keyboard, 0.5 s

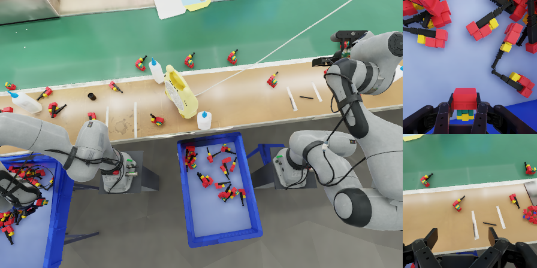R 538 769 583, -2 88 48, 100 1 3, 89. L -904 1230 8, -1 100 2, 14 -2 99, 38. Camera 1179, 0 95 32, 100 0 0

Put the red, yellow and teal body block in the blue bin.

L> d1 f18 x38
